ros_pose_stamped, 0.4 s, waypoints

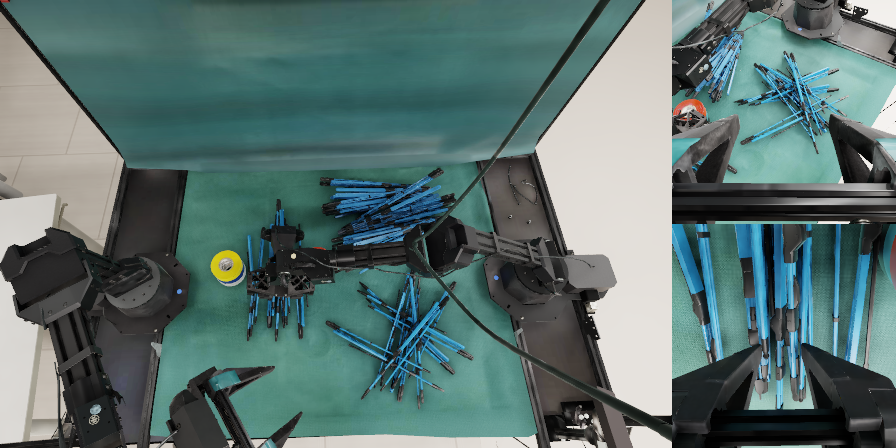R -18 146 39, -1 17 -99, -1 -99 -17, 26. L -258 96 365, 49 -76 -43, -84 -55 1, 70. Camera -287 19 980, 43 -2 -90, -4 -100 0
right_pose: {position: {x: -0.0183, y: 0.1457, z: 0.0388}, orientation: {x: -0.996, y: 0.003, z: 0.006, w: 0.085}}
right_gripper: {position: 0.0259}
left_pose: {position: {x: -0.2584, y: 0.0960, z: 0.3651}, orientation: {x: 0.746, y: -0.401, z: 0.465, w: 0.258}}
left_gripper: {position: 0.0700}

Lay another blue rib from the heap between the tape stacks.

right_pose: {position: {x: -0.0183, y: 0.1457, z: 0.0368}, orientation: {x: -0.997, y: 0.003, z: 0.006, w: 0.082}}
right_gripper: {position: 0.0389}
left_pose: {position: {x: -0.2587, y: 0.0952, z: 0.3647}, orientation: {x: 0.746, y: -0.401, z: 0.465, w: 0.258}}
left_gripper: {position: 0.0702}
